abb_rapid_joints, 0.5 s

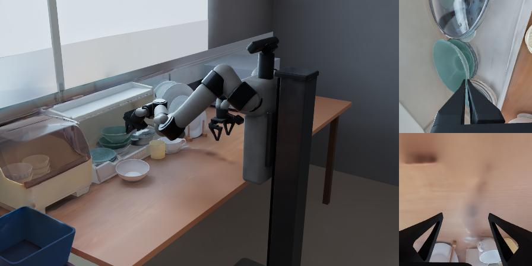R joints -3 74 -7 -141 -23 -51 -92, 337 -184 96, -5 0 -100, 0 100 0, 89. L joints -37 27 -44 -99 -47 46 -55, 663 106 131, 63 0 -78, -78 -1 -63, 4. Torso joints 560. Base. Camera -786 1539 858, 55 -76 -34, -81 -59 0
T_ROB_R: MoveAbsJ [-3.0,74.5,-7.5,-141.4,-22.7,-51.5,-92.1], vmax, fine, tool0;
T_ROB_R: g_MoveTo 89.3;
T_ROB_L: MoveAbsJ [-36.9,26.9,-44.2,-98.5,-46.9,45.6,-54.6], vmax, fine, tool0;
T_ROB_L: g_MoveTo 3.9;
Set_torso [560.0];
Set_base [0.0,0.0,0.0];

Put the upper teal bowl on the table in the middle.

T_ROB_L: MoveAbsJ [-37.3,31.2,-45.9,-106.4,-46.9,50.0,-55.8], vmax, fine, tool0;
T_ROB_L: g_MoveTo 0.0;
Set_base [-0.2,0.1,0.0];
